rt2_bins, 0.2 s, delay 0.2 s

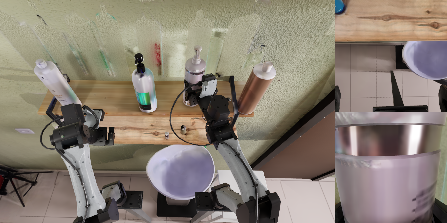R 376 -101 429, 93 34 10, 35 -94 -2, 74. L 186 271 310, 45 -1 -89, -1 -100 1, 98. Camera -144 -17 990, 55 3 -83, 2 -100 -2

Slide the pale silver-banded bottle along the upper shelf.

0 128 127 126 127 128 128 81 128 128 128 128 128 128 0
